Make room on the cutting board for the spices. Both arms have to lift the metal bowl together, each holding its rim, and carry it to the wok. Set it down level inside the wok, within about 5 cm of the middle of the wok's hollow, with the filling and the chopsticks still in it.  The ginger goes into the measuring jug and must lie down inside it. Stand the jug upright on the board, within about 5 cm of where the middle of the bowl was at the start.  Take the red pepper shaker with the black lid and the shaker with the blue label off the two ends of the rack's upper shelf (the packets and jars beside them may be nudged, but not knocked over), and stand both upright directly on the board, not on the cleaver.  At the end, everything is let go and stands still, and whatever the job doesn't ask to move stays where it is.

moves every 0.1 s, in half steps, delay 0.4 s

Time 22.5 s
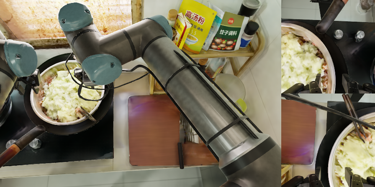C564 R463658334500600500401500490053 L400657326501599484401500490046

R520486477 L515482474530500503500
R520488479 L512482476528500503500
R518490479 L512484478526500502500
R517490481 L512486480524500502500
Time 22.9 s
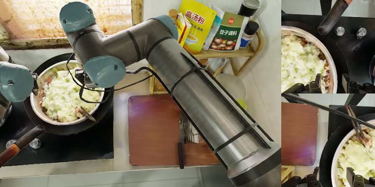C564 R465655330500600500401500490056 L402654323500600500401499490046

R517490481 L512486480524500502500
R515490482 L511486482522500502500
R515490482 L509486481522500502500
R513492484 L509488483520500501500
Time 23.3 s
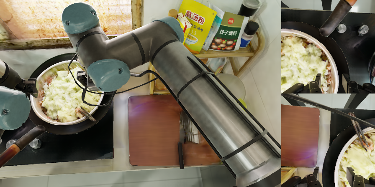C564 R468654328500600500401500490056 L404651320498599512401499490046

R513492486 L509490485518500501500
R513494486 L508492487516500501500
R510494488 L508492487514500500500
R510494488 L506492489514500502500
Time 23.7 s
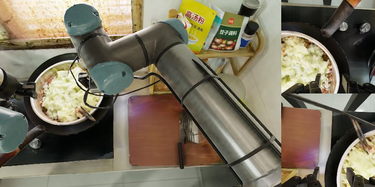C564 R470652325500600500401500490056 L405649318497598522401500490046

R510494490 L506494489512500502500
R508496491 L506494491512500502500
R507496493 L504496490510500502500
R507496493 L503496492508500501500
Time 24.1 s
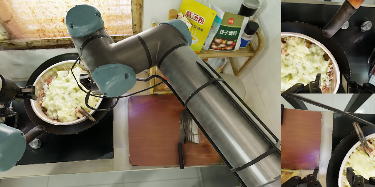C564 R471651324500600500401500490056 L406648316497596528401500490046

R505496493 L503498492508500501500
R505496493 L503498492506500501500
R505498495 L503498494506500501500
R505498495 L505498495506500499500
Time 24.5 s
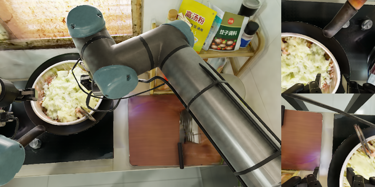C564 R472651323500600500401500490056 L406647315496594533401500490046

R505498495 L505498495508500499500
R505498495 L505498495508500499500
R505498495 L503498494508500501500
R505498495 L503498494506500501500
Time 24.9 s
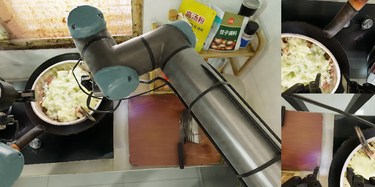C564 R472650322500600500401500490056 L407646314496593536401499490046

R505496495 L503498492506500501500
R505496495 L503498492506500501500
R505498495 L503500494
R505498497 L503500496
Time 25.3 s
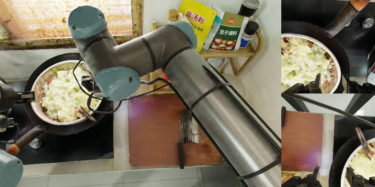C564 R473650321500600500401500490056 L407645314496592539401500490046

R503500496
hold
hold
hold
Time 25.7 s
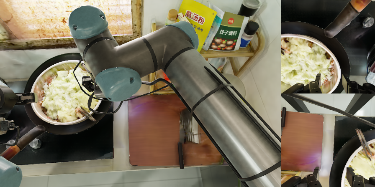C564 R473650321500600500401500490056 L407645313495591541401500490046

R508500503
R529500509
R560500518500498502500
R601500529
R642500536499496504500
R680504537501494506500
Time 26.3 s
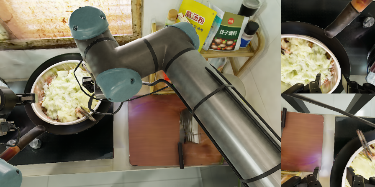C564 R474650320500600500401500490056 L408645313495591542401500490046

R716508530501494506500
R744514521503492509500
R763520504505492509500
R706518496503494507500
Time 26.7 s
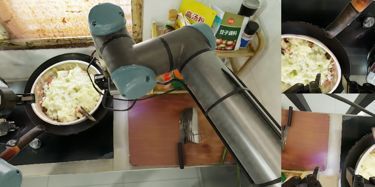C564 R485650323500600500401500489056 L408645313495591542401500490046

R710524481505494507500
R713532463507492505500
R731542444509492506500
R738554425511490506500
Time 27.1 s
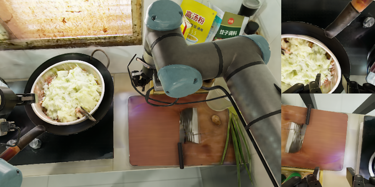C564 R513651327496600501401497486056 L408645313495591542401500490046

R733564406511490504500
R717572393514490502500
R694578385514490500500
R670584383514490498500
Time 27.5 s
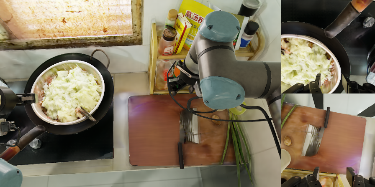C564 R539654323494600503402494483056 L408645313495591542401500490046

R647586385515492496500
R624586391513492496500
R602584402513494496500
R584578413511494496500
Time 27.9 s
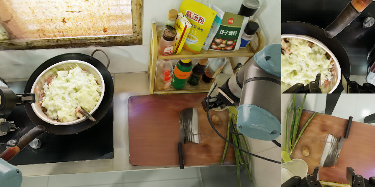C564 R566662311492599508403494478056 L408645313495591542401500490046

R565568428509494495500
R548556443507496495500
R533540459505496495500
R520526475
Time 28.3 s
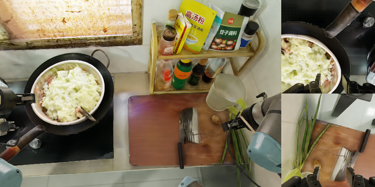C564 R584674296493599514403497475056 L408645313495591542401500490046

R513514486
R507508493
R504504499
hold
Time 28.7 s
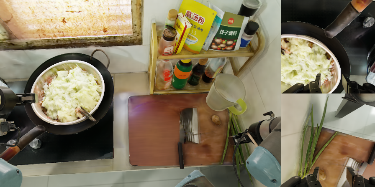C564 R589680290495599516404499473056 L408645313495591542401500490046

hold
hold
hold
L511498508500504500500
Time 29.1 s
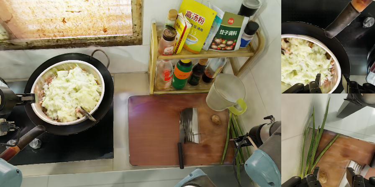C564 R590681288496599517404501472056 L408645313495591542401500490046

L542496527500514498500
L592490558500532498500
L657486591501554496500
L727484620501576496500
L696488600501564496500
L751492611503578494500
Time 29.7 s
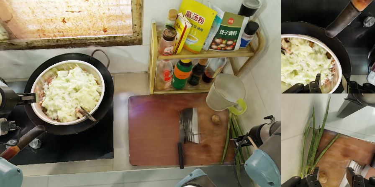C564 R590681289496598517404501472056 L409645314496591542400500491046

L691496579503558496500
L757504588503576494500
L702506565503560496500
L778516569505580493500
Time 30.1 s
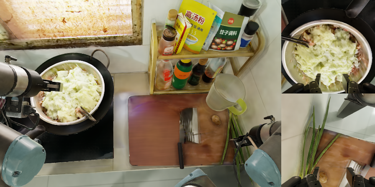C564 R590681289496598517404501472056 L430643326508591541401501516046

L721516550505564495500
L798530546508584491500
L734526532507566493500
L809544520510586491500
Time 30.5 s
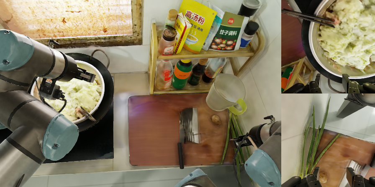C564 R590681289496599517404500472056 L457643336521590538410503543046

L742538509507566493500
L810558490512584490500
L740548486510564491500
L799570459512582488500
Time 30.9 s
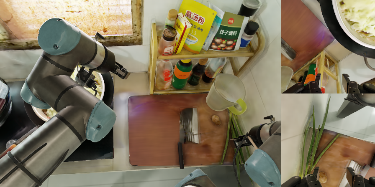C564 R590681289496599517404500472056 L488646342534588532427504569046

L727556463510562490500
L777578435513576486500
L710562444510558490500
L745580418513570486500
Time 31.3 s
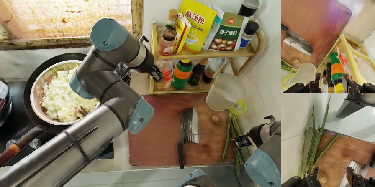C564 R590681289496598517404501472056 L521651342546586522452503588046

L684564434510552490500
L708578411512560488500
L708584397513562486500
L699586394513560486500
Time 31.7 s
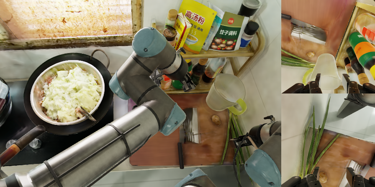C564 R590681289496599517404501472056 L550659337555583512479500598046

L662572406510550488500
L611552434506534491500
L566532458503522494500
L534518477502512498500
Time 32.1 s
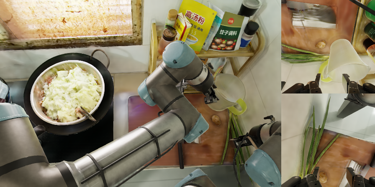C564 R590681289496599517404501472056 L575668327561579501503496600046

L518510489500506498500
L509504493
L505504497
L502502498
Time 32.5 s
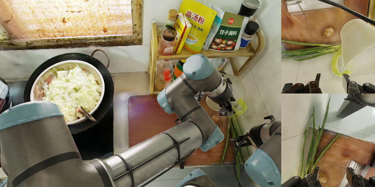C564 R590681289496599517404501472056 L590675318564577493520492598046

hold
hold
hold
hold
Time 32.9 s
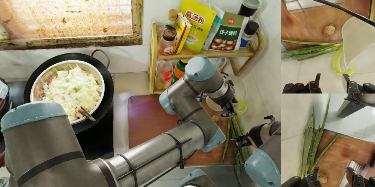C564 R590681289496599517404501472056 L592676317564576492522492597046

L500500510500502500500
L501502520500504500500
L501504533500508500500
L499506540500508502500
L501508545500510502500
L501508545500510502500
L503510545500512500500
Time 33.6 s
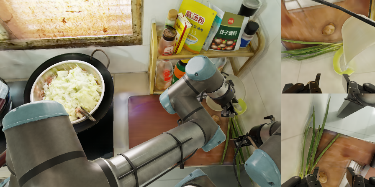C564 R590681289496598517404501472056 L592676318564576491523492597046

L503512545500512500500
L504520537500510500500
L505528531500506500500
L507534521
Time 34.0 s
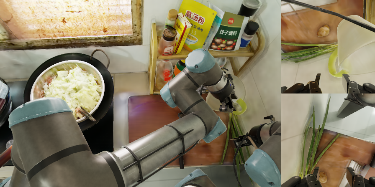C564 R590681289496598517404501472056 L593677322563576489526492596046

L508540514
L509542508
L510542504
L508534501500500500460
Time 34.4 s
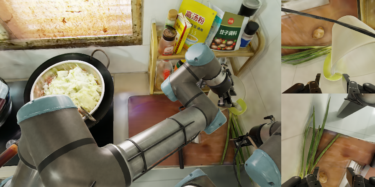C564 R590681289496598517404501472056 L593679327563576486531492595046

L506524501500500500460
L502516498500500500460
L500510498
L500506500500500500466
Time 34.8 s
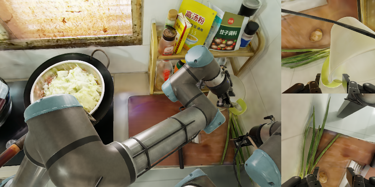C564 R590681289496598517404501472056 L594683328563576486531492595046

L500504500500500502481
L498504500500500502493
L498504500500500502493
L498504500500500502493
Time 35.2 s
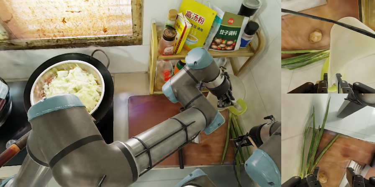C564 R590681289496598517404501472056 L595685328563576486531492595013

hold
hold
hold
hold
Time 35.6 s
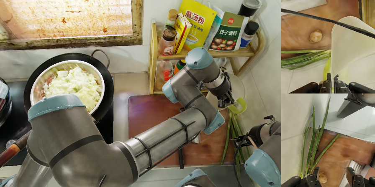C564 R590681289496598517404501472056 L595685328563576486531492595007

L500492500
L498480500
L498470500
L498460498
L497452493
L497446491
L496446487
L494448485
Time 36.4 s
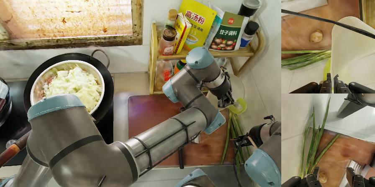C564 R590681289496598517404501472056 L595685328562577486531493595007

L493450481
L492454478
L493464483
L496472487
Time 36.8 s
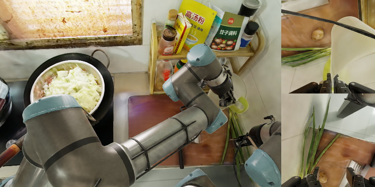C564 R590681289496598517404501472056 L594680327562577486531493595006

L497480493
L499486496
L500490498
L500494500
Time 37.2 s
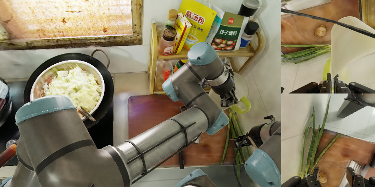C564 R590681289496598517404501472056 L594676325562577486531492595006

hold
hold
hold
hold
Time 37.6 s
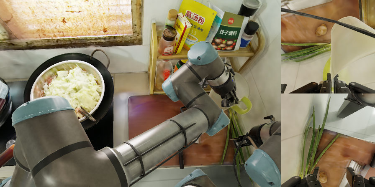C564 R590681289496598517404501472056 L593674324562577486531492595006

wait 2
L488498500500502500494
L450486496502508502494
L393468484503516505494
L325448466503526507494
L260432445505534509494
L298444450503530507494
L259442427501534506494
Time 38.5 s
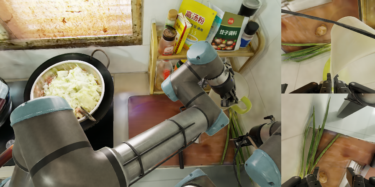C564 R590681289496598517404501472056 L590673324562577485533492594006

L229444399499538504494
L279458414499532504494
L249462387498536502494
L318476412498526500494
